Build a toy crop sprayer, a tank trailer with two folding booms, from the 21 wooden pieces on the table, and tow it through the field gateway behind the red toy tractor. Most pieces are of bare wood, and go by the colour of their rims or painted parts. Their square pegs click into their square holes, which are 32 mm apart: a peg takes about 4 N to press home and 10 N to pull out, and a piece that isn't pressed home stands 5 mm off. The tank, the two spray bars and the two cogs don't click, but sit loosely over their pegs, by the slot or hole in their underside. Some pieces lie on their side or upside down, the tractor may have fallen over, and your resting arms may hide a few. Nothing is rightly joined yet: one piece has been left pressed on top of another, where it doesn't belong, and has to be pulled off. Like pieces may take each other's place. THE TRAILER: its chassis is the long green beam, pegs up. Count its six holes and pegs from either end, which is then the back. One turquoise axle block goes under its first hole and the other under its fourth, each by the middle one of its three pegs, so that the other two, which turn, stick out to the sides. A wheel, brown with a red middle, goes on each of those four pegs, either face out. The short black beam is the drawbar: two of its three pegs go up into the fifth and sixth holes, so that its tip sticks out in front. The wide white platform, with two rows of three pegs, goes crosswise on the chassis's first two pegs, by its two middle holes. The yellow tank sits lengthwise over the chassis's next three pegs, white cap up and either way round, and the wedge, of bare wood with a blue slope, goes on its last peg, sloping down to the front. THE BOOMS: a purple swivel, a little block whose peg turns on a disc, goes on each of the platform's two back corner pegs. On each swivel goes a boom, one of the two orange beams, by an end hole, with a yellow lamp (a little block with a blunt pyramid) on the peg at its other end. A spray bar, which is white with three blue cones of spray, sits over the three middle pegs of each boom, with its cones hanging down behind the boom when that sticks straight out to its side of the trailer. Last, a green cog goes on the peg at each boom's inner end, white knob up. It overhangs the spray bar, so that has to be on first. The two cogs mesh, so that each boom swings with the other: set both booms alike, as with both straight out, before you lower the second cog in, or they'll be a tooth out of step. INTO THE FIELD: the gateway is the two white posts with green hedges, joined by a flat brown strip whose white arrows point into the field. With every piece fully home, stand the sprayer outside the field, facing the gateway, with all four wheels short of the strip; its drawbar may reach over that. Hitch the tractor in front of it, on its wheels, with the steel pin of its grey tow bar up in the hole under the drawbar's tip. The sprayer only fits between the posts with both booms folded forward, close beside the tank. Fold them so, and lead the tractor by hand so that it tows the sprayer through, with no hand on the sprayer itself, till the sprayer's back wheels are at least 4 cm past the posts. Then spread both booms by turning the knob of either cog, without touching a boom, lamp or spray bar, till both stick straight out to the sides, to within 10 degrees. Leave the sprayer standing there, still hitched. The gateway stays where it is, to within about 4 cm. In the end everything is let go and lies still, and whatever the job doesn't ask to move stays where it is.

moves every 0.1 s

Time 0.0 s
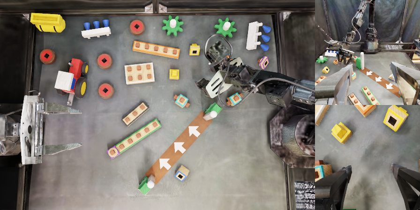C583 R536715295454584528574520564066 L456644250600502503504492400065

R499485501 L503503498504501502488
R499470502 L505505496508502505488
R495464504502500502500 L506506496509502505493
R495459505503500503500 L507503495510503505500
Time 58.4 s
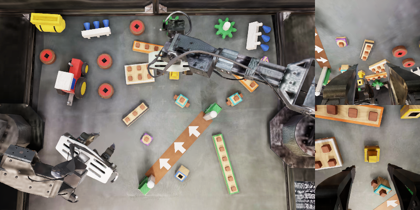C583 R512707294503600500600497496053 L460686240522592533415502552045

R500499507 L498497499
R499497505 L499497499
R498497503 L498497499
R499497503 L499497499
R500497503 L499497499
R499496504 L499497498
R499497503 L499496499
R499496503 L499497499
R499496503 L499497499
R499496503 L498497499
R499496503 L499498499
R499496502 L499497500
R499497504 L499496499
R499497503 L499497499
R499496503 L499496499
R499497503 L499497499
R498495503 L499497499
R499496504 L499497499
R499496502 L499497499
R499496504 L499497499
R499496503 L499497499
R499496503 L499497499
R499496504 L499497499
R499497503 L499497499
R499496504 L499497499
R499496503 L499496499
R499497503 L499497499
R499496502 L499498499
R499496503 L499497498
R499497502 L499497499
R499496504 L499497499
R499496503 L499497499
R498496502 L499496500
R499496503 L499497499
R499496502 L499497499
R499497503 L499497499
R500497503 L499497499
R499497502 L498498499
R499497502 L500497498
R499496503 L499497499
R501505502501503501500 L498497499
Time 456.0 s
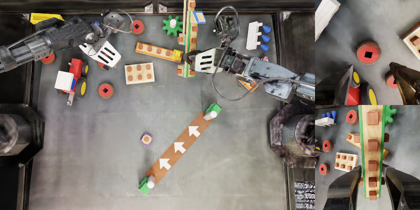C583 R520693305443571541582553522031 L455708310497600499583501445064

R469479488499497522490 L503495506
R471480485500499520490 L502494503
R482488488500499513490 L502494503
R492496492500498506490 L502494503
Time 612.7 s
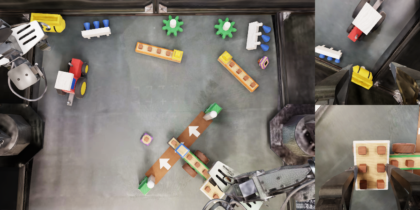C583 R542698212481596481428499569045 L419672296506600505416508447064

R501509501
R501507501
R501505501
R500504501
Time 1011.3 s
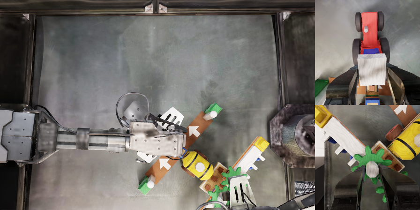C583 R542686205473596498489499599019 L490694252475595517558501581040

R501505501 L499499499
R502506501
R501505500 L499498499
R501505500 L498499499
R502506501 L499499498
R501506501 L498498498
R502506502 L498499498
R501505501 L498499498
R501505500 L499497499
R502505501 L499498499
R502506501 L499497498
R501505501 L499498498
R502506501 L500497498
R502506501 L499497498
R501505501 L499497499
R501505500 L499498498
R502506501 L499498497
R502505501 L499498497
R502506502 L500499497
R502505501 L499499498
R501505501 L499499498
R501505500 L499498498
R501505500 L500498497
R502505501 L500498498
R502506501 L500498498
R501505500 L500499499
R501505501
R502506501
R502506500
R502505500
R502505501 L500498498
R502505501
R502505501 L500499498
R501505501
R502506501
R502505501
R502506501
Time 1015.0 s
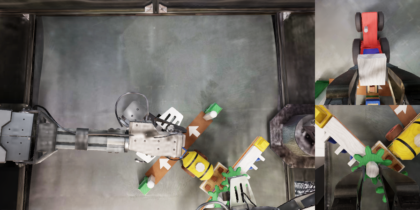C583 R542686205473596498489499599019 L490693252475595518558500581040

R502505501
R502506501
R502506501
R501505501
R502506501
R502506501 L504503497499502501490
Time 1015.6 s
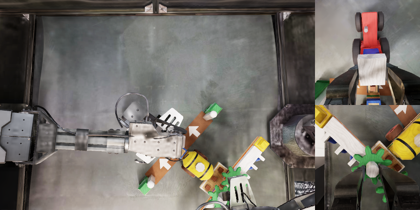C583 R542686205473596498489499599019 L490693252475595518559501581040

R501505500 L508506492498503501490
R501505500 L509507492498502501490
R501505501 L510509491
R502505500 L509507492
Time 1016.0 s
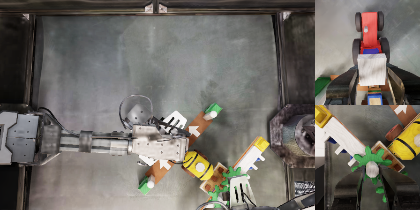C583 R542686205473596498489499599019 L492693250475595517561502579040

R501506501 L509506493
R501506501 L508506495
R501506501 L507507494
R501506501 L507506494
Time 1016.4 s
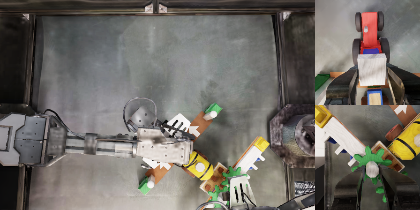C583 R542686205473596498489499599019 L495693248475595517561502579040

R502505501 L509505493
R502505501 L506506495
R502506501 L504507497
R501505501 L503506498
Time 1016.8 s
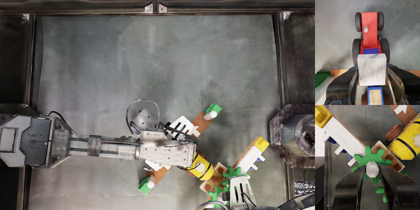C583 R542686205473596498489499599019 L496693247475595517561502579040

R501505501 L502506498
R502506501 L502506499
R501506501 L502506499
R502505501 L502505498
R502505501 L502506499
R501505501 L502505499
R501506501 L502506499
R501505501 L503506499
R502506502 L501506499
R501505501 L502505499
R502506501 L502506499
R502506502 L502506499
R501505501 L502506499
R502506500 L502506499
R502506501 L502507500
R502505501 L502507498
R501506501 L502506498
R501505501 L502505499
R501505501 L502506498
R502505501 L502506499
R502507501 L502505499
R501505501 L501506500
R502506501 L502506500
R502506501 L501507502500498500490
R501505501 L500510503500496501490
R502506501 L499511505500496501490
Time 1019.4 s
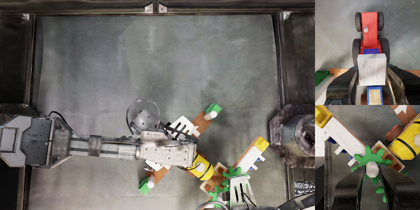C583 R542686205473596498489499599019 L496694247476596517561502579040

R501505501 L498509504500497502490
R502506500 L499508504500497501490
R502506501 L500506504
R502505501 L499507504
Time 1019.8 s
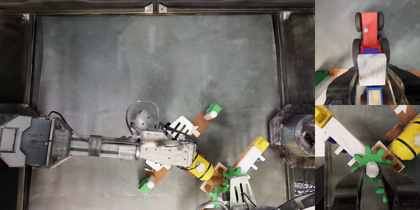C583 R542686205473596498489499599019 L496694247476596516560502580040

R502506501 L499507504
R501506501 L499507504
R502506501 L499506504
R502505501 L499507504
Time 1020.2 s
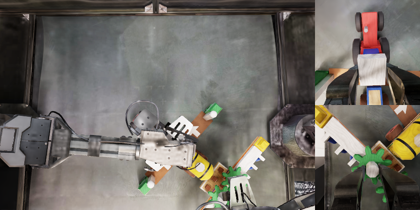C583 R542686205473596498489499599019 L496694247476596516560501580040

R501506501 L499507504
R502506502 L499506504
R501505501 L499506504
R501505501 L499506504
R502505501 L499507504
R502506502 L499506504
R502506501 L497504507497499498490
R502506501 L495502509493500494490
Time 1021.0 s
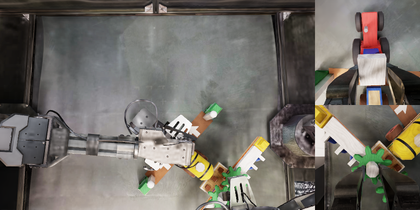C583 R542686205473596498489499599019 L496694247477596516559501581040

R501505501 L495501510491500491490
R501505500 L494502509491500490490
R501505501 L496502507494500492490
R502505502 L496503506494500493490
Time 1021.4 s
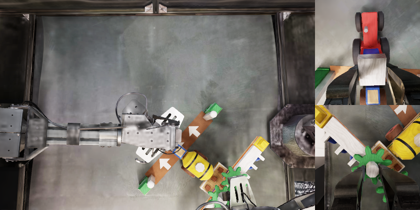C583 R542686205473596498489499599019 L494695249489599505559503581040

R502506501 L496502507494500492490
R501505501 L497503507496500494490
R501505500 L499502505498500497490
R502505501 L499503503
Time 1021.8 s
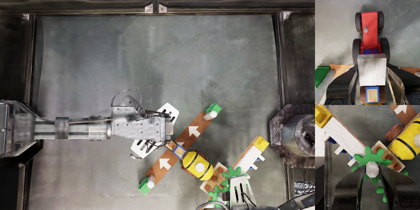C583 R542686205473596498489499599019 L493695250495600500559503581040

R502505500 L499503503
R502505501 L499502503
R501505501 L500503502
R501505501 L501501502
R502506501 L500501502
R501505501 L500502502
R501505501 L500502502
R502506501 L501502503
R502505501 L501502503
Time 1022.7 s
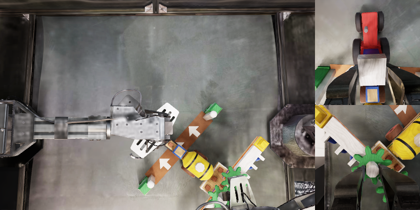C583 R542686205473596498489499599019 L493695250495600500559503581040

R502505501 L499502502
R502505501 L500501503
R501506501 L500502503
R502506501 L499503502
R502506502 L501502503
R501505500 L500501503
R502506501 L500502503
R502506501 L499503502
R501505500 L500502503
R501505501 L500502504
R502506501 L499503502
R502506501 L499502502
R502506501 L499502502
R500505500501506500490 L500502502
R499506499501512500490 L500502503
R499505499501516499490 L500503502
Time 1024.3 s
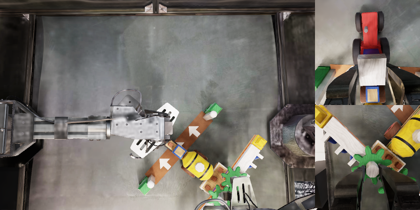C583 R542686205472596500497499600019 L493695250495600500559503580040

R499504499500517499490 L500502502
R500504498501517499490 L500502503
R499503498500518499490 L500501503
R499503497500518499490 L499503503
